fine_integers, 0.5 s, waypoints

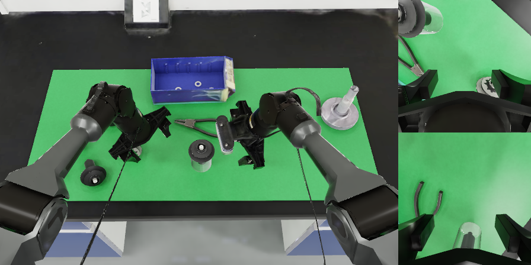R 403 -94 86, 14 27 -95, -96 -21 -20, 81. L 395 124 96, 7 -21 -98, -61 76 -20, 82. Camera -2 -5 849, 50 1 -87, 0 -100 -1
40253,-9396,8597,-22333,17447,851,8119,39478,12446,9635,10245,-29467,3434,8173

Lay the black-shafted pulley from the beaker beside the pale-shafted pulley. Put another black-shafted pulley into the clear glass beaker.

38666,-5172,11302,-18720,18739,4673,8206,42969,16552,10876,7376,-33118,517,8212
